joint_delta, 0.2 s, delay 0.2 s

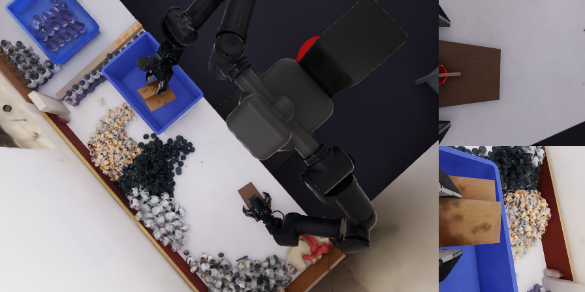R joints 75 -32 -45 -137 -63 29 1, 223 -429 208, 72 8 -69, -5 -98 -17, 67. L joints 6 62 -43 -102 -6 5 -46, 227 245 14, -6 -49 -87, -99 12 0, 106. Camera 220 -10 1418, -3 -4 -100, -75 67 0

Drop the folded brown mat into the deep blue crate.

R497500500504501498503494 L498498498502498500499501
